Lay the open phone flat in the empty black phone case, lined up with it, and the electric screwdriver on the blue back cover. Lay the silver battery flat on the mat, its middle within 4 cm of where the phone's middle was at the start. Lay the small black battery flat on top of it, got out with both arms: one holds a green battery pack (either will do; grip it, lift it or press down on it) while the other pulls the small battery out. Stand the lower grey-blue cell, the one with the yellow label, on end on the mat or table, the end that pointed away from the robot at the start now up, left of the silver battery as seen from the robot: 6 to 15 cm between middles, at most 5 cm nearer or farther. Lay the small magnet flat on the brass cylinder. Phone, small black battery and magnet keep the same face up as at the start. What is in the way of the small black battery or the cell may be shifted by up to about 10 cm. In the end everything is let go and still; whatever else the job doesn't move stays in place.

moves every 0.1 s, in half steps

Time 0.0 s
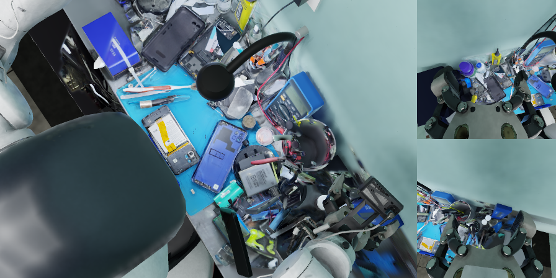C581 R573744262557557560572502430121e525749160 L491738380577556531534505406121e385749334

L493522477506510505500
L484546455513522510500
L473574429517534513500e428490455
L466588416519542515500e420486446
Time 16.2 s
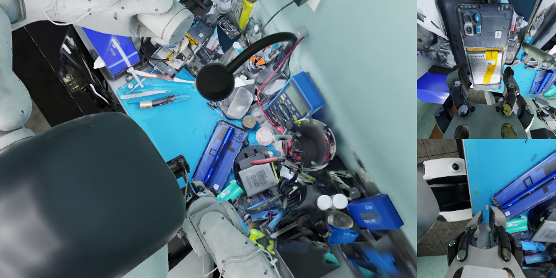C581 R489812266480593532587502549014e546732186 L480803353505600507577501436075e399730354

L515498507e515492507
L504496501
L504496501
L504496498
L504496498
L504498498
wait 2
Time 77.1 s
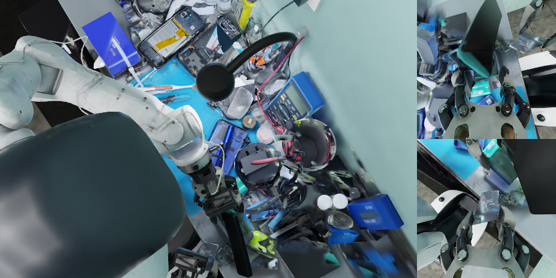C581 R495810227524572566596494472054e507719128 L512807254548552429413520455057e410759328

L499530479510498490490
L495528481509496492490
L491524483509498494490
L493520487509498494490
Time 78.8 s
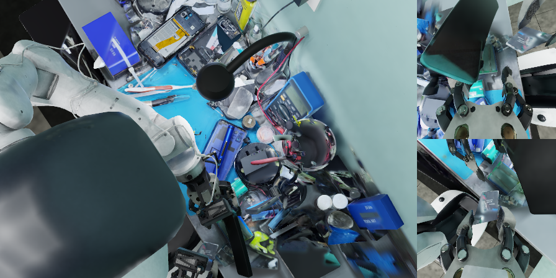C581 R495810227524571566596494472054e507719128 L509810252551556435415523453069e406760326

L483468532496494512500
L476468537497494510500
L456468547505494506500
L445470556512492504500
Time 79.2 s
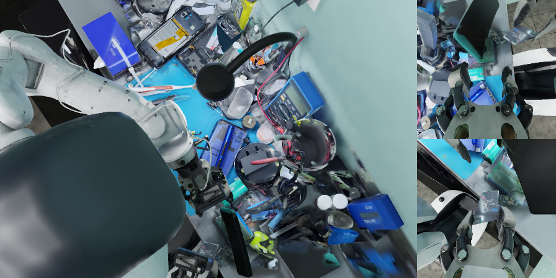C581 R495810227524571566596494472054e507719128 L503804261550560438416518449069e399755331

L436464574511488506500
Re491500496 L434460590507484508500
R494500528500494500500e474520495 L438464611507476510500
R487500553499486502500 L437470618505468514500
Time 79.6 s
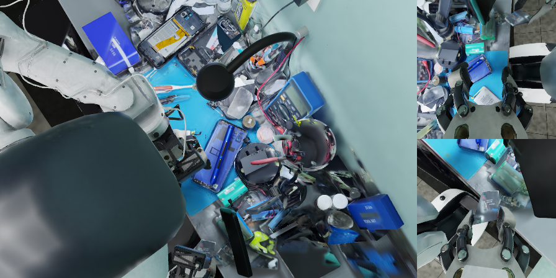C581 R493811230520573566597494476054e504722128 L490797279554566448423514438069e384741340

R490496573500484500500 L438474624503464515505
R490494578500484500500 L438476624502464517505
R488492581500484500500 L440476625504462518512
R490492583500484500500 L438478627505462519509
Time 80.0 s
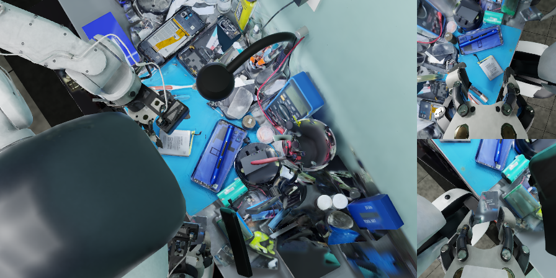C581 R490811244511575566599495490054e497735131 L478792304558573464442506419079e372716348

R489494580500484500500 L438478624504464518513
R489494580498484499500 L437478625505464519509
R489494580496484499500 L445484609507468518506
R488492581496484499500 L454486590506474515500
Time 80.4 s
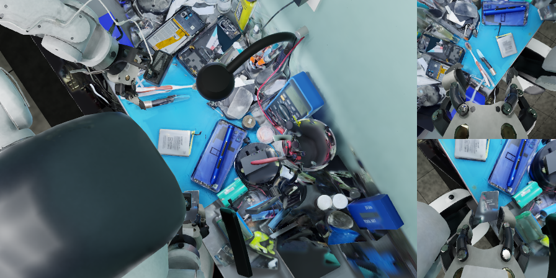C581 R486811258502577563600496502054e492751142 L467788327556580479463501407090e374685352

R488492581496484499500 L474492548502486507500
R488490581494484498500 L491498521e511474499
R486488580491484498500
R485488579491484498500
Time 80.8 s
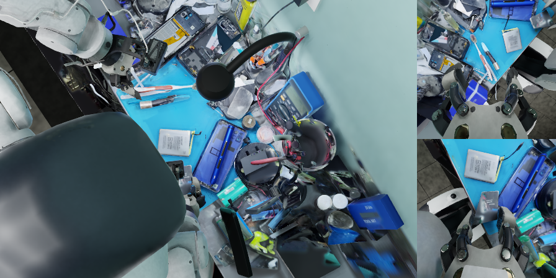C581 R483811270495581558599496513054e490763157 L465787331555581482467501406090e376678351

R484486581491484498500
R485486579487484497500
R484486581487484497500
R484488581488484496500
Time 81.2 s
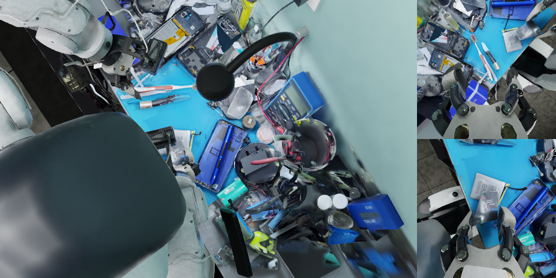C581 R479809287489587548596497527053e491772181 L465787331555581482467501406090e376678351

R485502572491488496500
R487512566492492497500e518500585
R492510537496496499500e519498547
R502500517
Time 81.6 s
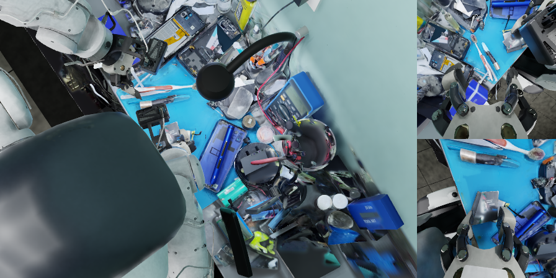C581 R476811296488590543595497532053e493773195 L465787331555581482467502406090e376678351

R502498504
hold
R500496503
R500496503
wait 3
R501510498
R501522498
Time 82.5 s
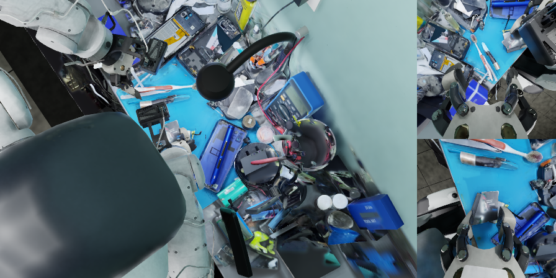C581 R476810297488589544595497532053e493773195 L465787331555581482467502406090e376678351

R501526496
R498522493
R498512496498500499514e514498498
R499508494498500499510e514498498
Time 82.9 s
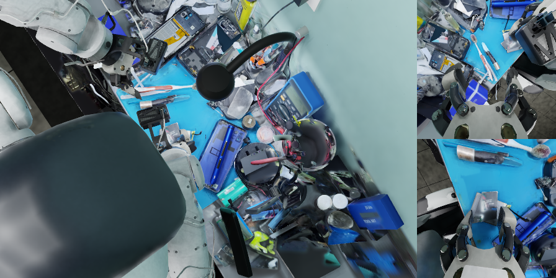C581 R476814297489589543595497531060e494773194 L465787331555581482467502406090e376678351

R502504497500498500507
R500504497
hold
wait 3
R504468491503502502500
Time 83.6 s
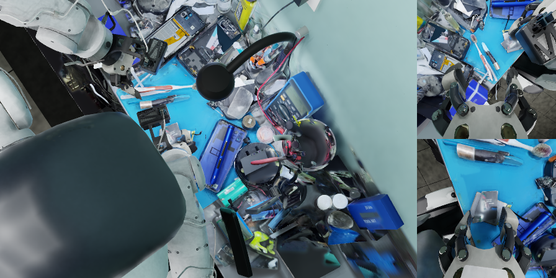C581 R477813296488589544595497532063e495772192 L465787331555581482467502406090e376678351

R507436480508504503500
R522424449527512513500
R534432420543518523500e528464325
R572444412530532523500e526452334
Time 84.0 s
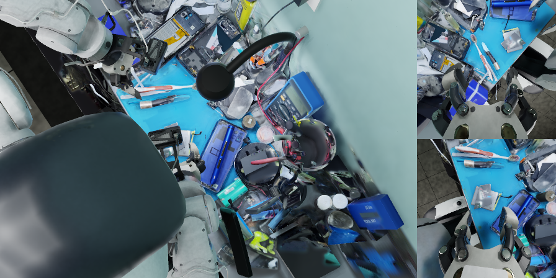C581 R482799286484577562598502521063e498769174 L465787331555581482467502406090e376678351

R599444427515542524500
R617440456505550524494
R624442469496550522494
R625442478494550521489
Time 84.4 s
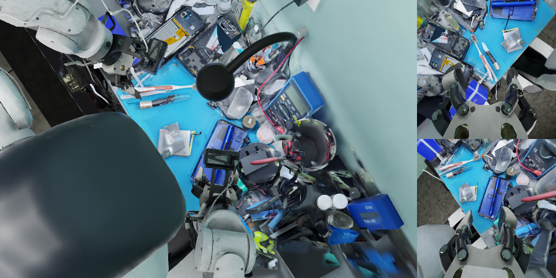C581 R505788277494574567597519487057e501763161 L465787331555581482467502406090e376678351

R630442478495550524492
R626454463493550525489e542486502
R629466450491552526491e553472487
R607504416480546520489
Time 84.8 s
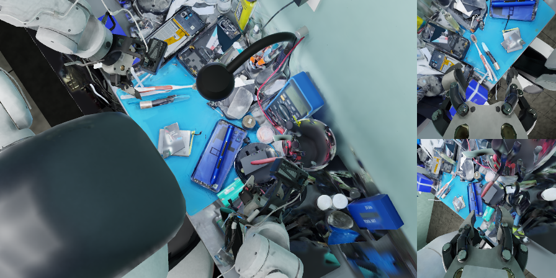C581 R526781270502577563583534457045e507761161 L465787331555581482467502406090e376678351

R583530398475540519489
R541568393464534518489e522450444
R518590398455530513489e539446452
R497594438466514509492
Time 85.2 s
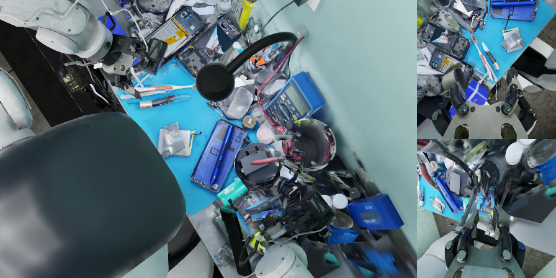C581 R537794249506592540564527428029e512753152 L465787331555581482467502406090e376678351

R493584480482506504495
R491550498493502502500e506498502
R492516501e510492497
hold
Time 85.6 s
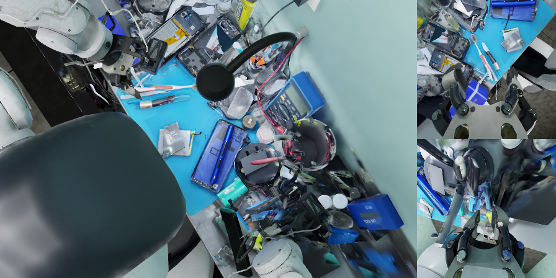C581 R536802248506594535562524425026e513752152 L465787331555581482467502406090e376678351

hold
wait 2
R503504502499496502500
R505508504498490503500
R506508505498488503500
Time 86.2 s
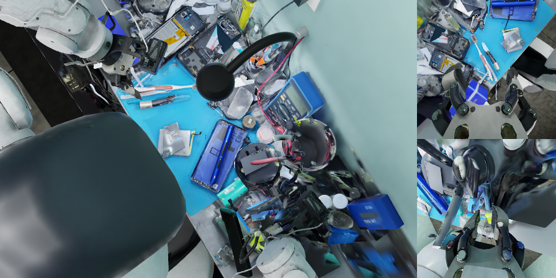C581 R537803248503594534565523428026e515752153 L465787331555581482467502406090e376678351

R507508508499488504500e536480505
R507508508498488506500e542474504
R513508503496488502500
R509508504496488502500
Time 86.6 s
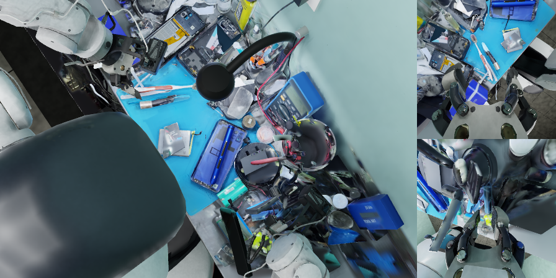C581 R538805249497595532571524433026e520749154 L465787331555581482467502406090e376678351

R506510505498490503500
R504510508500492503500e525484507
R502510507500494503500e528480503
R506512502497494500500
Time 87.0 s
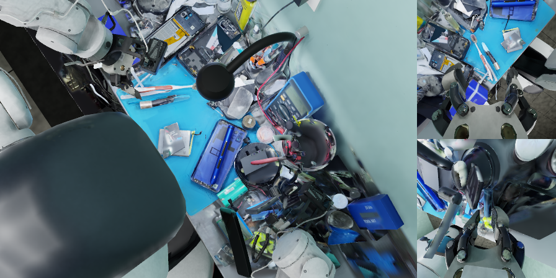C581 R539807250494595531574525437025e524747155 L465787331555581482467502406090e376678351

R505510504
R502512504
R500516503e513490503
R500500500
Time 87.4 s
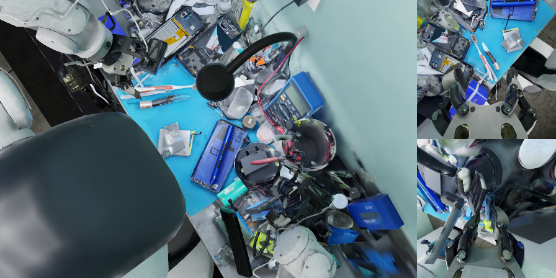C581 R539808251493595532574526438024e525746157 L465787331555581482467502406090e376678351

R500500500500500500500
R500498507
R498500506
hold
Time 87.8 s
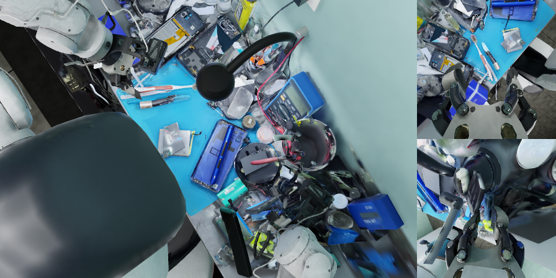C581 R539808252494595532574526438024e526745157 L465787331555581482467502406090e376678351

hold
R496502502497506500500
R496504502492514501500
R495504504494510501500
R496504505
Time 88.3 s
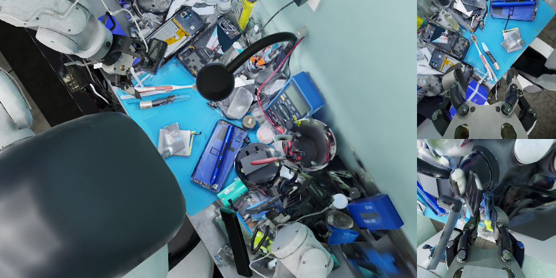C581 R539808252495596529570524433024e526746158 L465787331555581482467502406090e376678351

R499508502e513488503
R497510500497500500500e515486504
R501508498
R502506501
